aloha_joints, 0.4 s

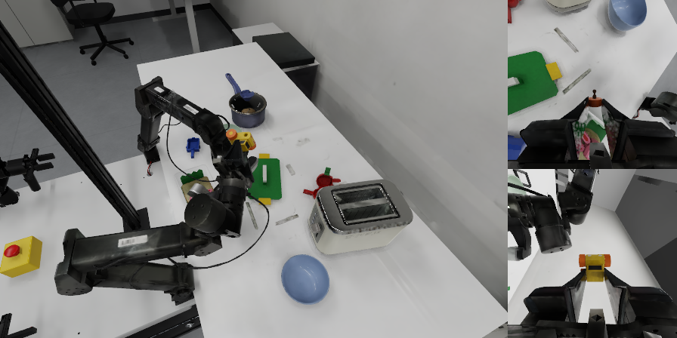R joints -10 51 46 40 -67 -74, 248 -187 381, 48 85 22, -33 -6 94, 29. L joints -59 119 113 -59 10 -17, 240 -139 116, 6 -45 -89, -69 -67 29, 23. Camera 123 -568 798, 24 58 -78, 92 -39 0
[-1.026, 2.070, 1.978, -1.030, 0.171, -0.299, 0.27, -0.170, 0.893, 0.803, 0.690, -1.173, -1.297, 0.33]

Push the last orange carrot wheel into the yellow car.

[-0.974, 1.910, 1.892, -1.044, 0.285, -0.454, 0.00, -0.167, 0.892, 0.649, 0.869, -1.195, -1.497, 0.00]
